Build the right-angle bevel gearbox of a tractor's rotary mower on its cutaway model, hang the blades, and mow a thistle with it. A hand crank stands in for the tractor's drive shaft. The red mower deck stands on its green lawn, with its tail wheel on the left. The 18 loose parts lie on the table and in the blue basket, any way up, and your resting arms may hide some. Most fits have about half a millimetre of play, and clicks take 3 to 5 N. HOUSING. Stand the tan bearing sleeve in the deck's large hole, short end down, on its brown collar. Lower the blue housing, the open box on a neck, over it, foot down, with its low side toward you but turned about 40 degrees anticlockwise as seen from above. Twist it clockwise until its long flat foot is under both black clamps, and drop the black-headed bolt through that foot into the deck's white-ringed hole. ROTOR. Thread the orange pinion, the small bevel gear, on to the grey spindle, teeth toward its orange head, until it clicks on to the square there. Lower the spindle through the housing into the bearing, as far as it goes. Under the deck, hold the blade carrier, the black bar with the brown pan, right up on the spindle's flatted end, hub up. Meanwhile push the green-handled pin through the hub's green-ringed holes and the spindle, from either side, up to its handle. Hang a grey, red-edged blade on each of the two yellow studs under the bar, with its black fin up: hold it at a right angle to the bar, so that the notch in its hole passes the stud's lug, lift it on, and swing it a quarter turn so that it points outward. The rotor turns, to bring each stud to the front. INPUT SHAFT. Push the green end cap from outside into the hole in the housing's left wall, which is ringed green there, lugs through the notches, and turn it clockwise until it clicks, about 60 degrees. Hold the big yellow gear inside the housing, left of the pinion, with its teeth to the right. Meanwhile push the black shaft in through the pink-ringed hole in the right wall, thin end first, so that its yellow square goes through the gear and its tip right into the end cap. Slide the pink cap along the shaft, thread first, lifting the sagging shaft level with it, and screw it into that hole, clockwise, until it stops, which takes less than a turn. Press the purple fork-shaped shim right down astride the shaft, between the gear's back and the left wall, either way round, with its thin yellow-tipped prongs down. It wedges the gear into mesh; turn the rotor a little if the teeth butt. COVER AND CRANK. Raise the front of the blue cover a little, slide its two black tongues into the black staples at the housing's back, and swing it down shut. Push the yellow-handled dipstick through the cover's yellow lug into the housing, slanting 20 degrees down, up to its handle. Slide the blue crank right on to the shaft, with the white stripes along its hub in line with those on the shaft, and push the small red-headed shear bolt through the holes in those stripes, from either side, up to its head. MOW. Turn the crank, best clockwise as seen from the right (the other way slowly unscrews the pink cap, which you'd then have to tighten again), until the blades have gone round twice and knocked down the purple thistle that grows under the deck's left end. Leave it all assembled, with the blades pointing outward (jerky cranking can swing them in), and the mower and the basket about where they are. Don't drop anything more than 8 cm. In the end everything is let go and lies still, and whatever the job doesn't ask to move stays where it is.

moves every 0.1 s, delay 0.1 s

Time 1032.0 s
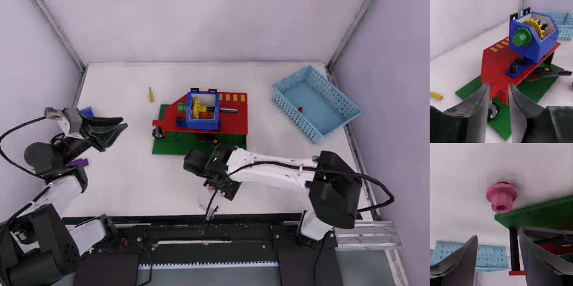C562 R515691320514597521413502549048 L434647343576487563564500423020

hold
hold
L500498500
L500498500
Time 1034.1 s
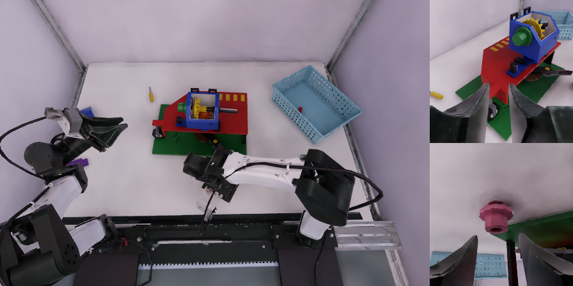C562 R513700321513597522413500549048 L434647343576487563564501423020

R507515503
R507515503
R507511503
R507508503
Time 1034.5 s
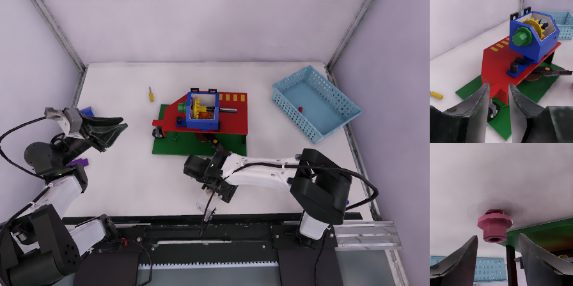C562 R513703321512597522413500549048 L434647343576487563564501423020

R507505503
R508505502
R509505502
R509505502
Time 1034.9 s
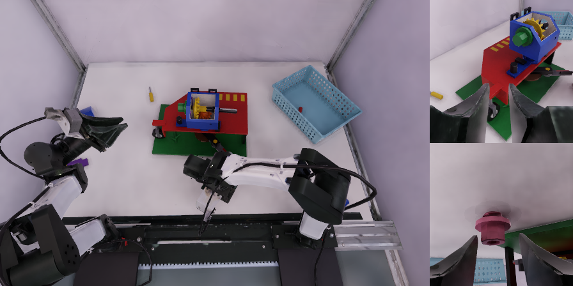C562 R512703321512597523413499549048 L434647343576487563564501423020

R508504502
R505501502
R502500501
hold
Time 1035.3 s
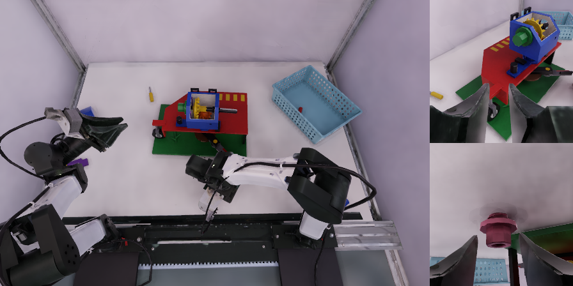C562 R514704322514596523413501549048 L434647343576487563564501423020

hold
hold
hold
R500499500499499500460
R500499500500499500460
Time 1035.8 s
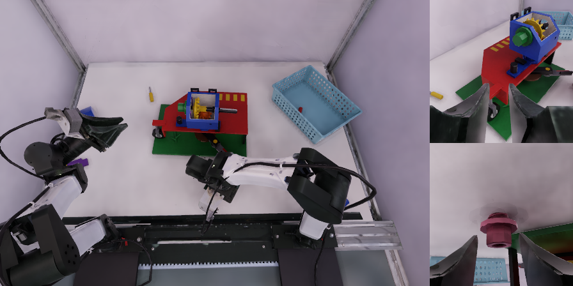C562 R515704322514596523413501549038 L434647343576487563564501423020

R500499500500500500463
R499499500500500501473
R499499500500500501473
R499499500500500501473
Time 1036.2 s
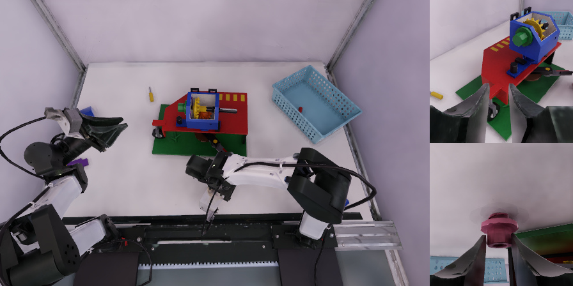C562 R515704322514596523413501548028 L434647343576487563564501423020

R499499500
R499499500
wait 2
R497485492499501501490
R494471485499501502490
R490454480499502508490
R485439477499503514490
R484433481500505520490
R486434484500506523490
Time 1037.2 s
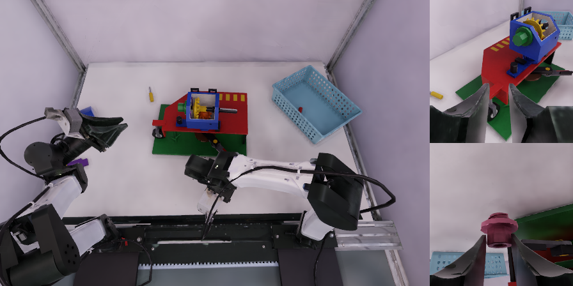C562 R512690318504597524413491549028 L434647343576487563564501423020

R489440487499506524490
R489444489499506525490
R488448492499506526490
R487450496499506527490
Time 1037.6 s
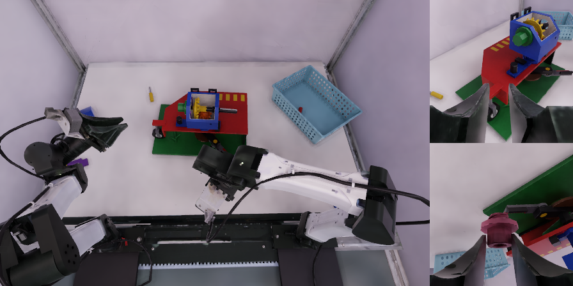C562 R510674315483595525419472552028 L434647343576487563564501423020

R486453498499506528490
R483455502498507529490
R478458506498507531490
R475460510498507533490
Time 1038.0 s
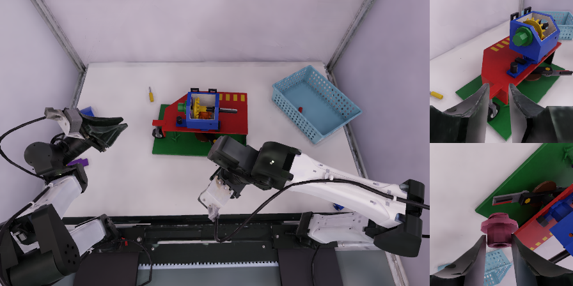C562 R510664314464590526431456557028 L434647343576487563564501423020

R472463516498506534490
R471466520498506535490
R471472526499505534490
R471476529499504534490
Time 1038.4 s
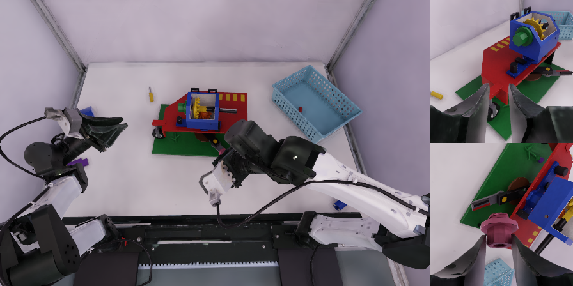C562 R507656320444578528450441563028 L434647343576487563564501423020

R473473533501503535490
R475467536504502536490
R480459537507500537490
R483453537510499537490
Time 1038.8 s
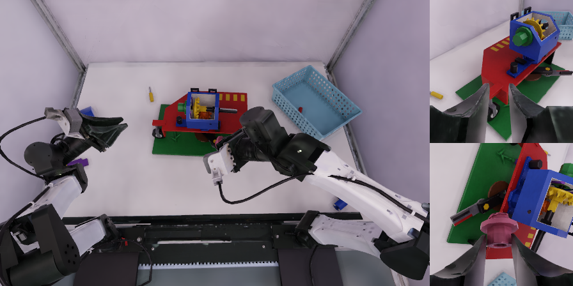C562 R505654331429562533471431567028 L434647343576487563564501423020

R490450535513497536490
R494447533516496535490
R501446530519494533490
R506444528522493532490
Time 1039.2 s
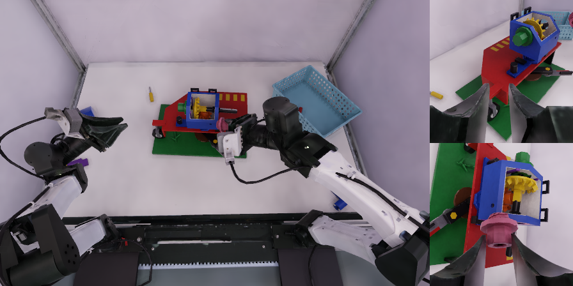C562 R508647342417538541494421562028 L434647343576487563564501423020

R513447524526491528490
R518450521529490525490
R522460516532488519490
R525469513535487514490
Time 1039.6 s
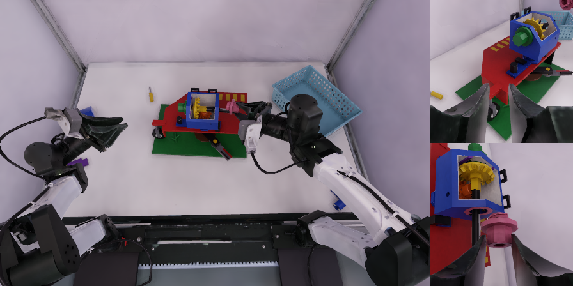C562 R517640352411511545512412546028 L434647343576487563564501423020

R521488511532487508490
R518502508530487503490
R508500501524489501490
R505504499523490499490
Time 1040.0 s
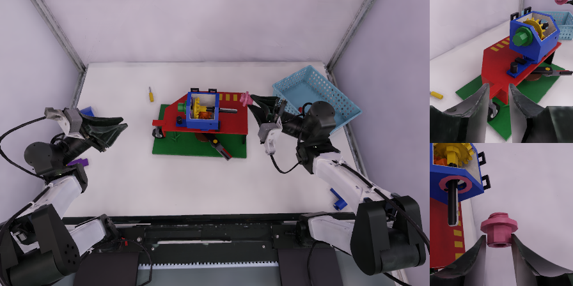C562 R526645358409498541516406530028 L434647343576487563564501423020

R503508499521491497490
R506518500519492496490
R508526501515494496490
R504514498513495497490
